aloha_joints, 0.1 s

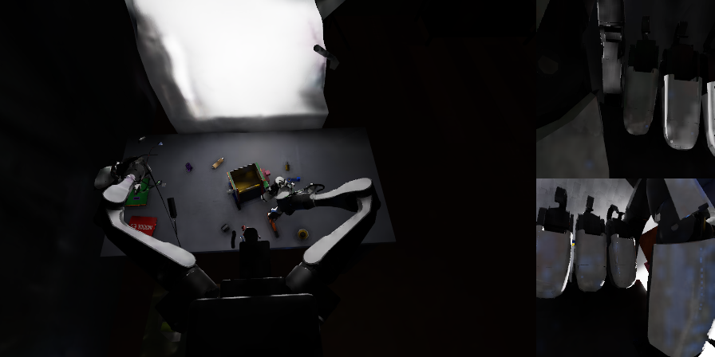R joints -37 -75 50 -76 -61 94, 385 -49 28, 28 84 -46, -75 49 45, 0, tips 40 85 66, 40 61 72, 24 76 9, 40 74 -4, 55 73 -17. L joints 43 -62 101 -141 -70 126, 434 552 65, 50 3 -86, -5 100 1, 21, tips 33 -94 72, 32 -47 74, 19 -71 12, 33 -72 -1, 47 -71 -13. Camera -169 -33 1194, 48 -3 -88, -4 -100 1
[0.744, -1.083, 1.761, -2.452, -1.228, 2.197, 0.22, 0.033, -0.094, 0.072, 0.032, -0.047, 0.074, 0.019, -0.071, 0.012, 0.033, -0.072, -0.001, 0.047, -0.071, -0.013, -0.641, -1.304, 0.869, -1.334, -1.068, 1.635, 0.00, 0.040, 0.085, 0.066, 0.040, 0.061, 0.072, 0.024, 0.076, 0.009, 0.040, 0.074, -0.004, 0.055, 0.073, -0.017]

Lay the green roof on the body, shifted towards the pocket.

[0.818, -1.138, 1.807, -2.484, -1.187, 2.147, 0.28, 0.033, -0.094, 0.071, 0.032, -0.047, 0.074, 0.019, -0.071, 0.012, 0.033, -0.072, -0.001, 0.047, -0.071, -0.013, -0.664, -1.309, 0.872, -1.308, -1.084, 1.609, 0.00, 0.040, 0.085, 0.066, 0.040, 0.061, 0.072, 0.024, 0.076, 0.009, 0.040, 0.074, -0.004, 0.055, 0.073, -0.017]
